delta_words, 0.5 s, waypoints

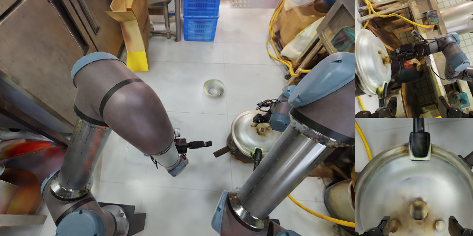R 458 863 412, 1 100 0, -97 1 24, 87. L 128 780 282, 100 2 6, 4 -96 -28, 66. Camera 1209, -3 87 49, 100 4 0

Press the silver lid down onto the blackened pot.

R left 1 down 19 near 8 close 22 L right 0 close 1
